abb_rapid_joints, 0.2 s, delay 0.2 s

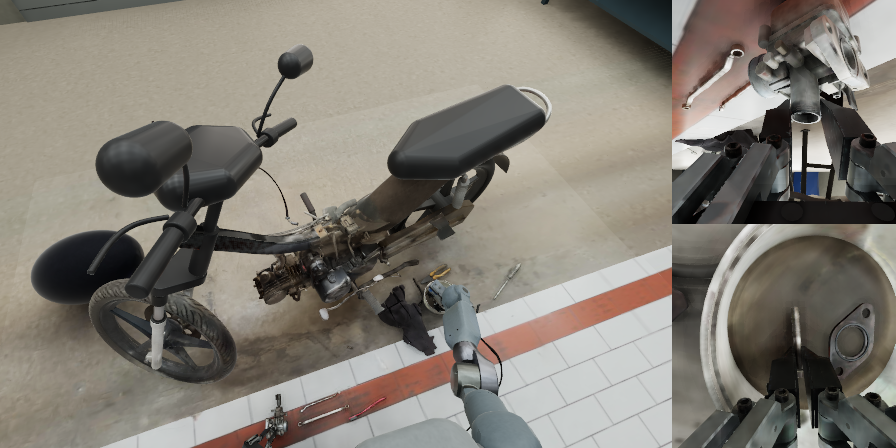R joints -33 72 48 28 -56 -24 -39, 504 -509 33, 24 -15 -96, 41 -88 24, 6. L joints 46 -18 70 -90 139 30 11, 212 272 139, 51 -54 -67, 73 69 0, 19. Camera 112 74 1493, 53 -14 -83, -26 -96 0
T_ROB_R: MoveAbsJ [-33.1,71.9,47.9,28.1,-56.3,-24.0,-38.7], vmax, fine, tool0;
T_ROB_R: g_MoveTo 5.8;
T_ROB_L: MoveAbsJ [45.9,-17.8,70.5,-90.3,138.8,30.1,11.4], vmax, fine, tool0;
T_ROB_L: g_MoveTo 18.8;

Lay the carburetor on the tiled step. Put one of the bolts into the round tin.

T_ROB_R: MoveAbsJ [-31.4,71.7,48.0,25.0,-56.2,-23.0,-37.0], vmax, fine, tool0;
T_ROB_R: g_MoveTo 0.0;
T_ROB_L: MoveAbsJ [45.6,-18.1,70.4,-90.1,138.9,30.3,11.4], vmax, fine, tool0;
T_ROB_L: g_MoveTo 0.0;
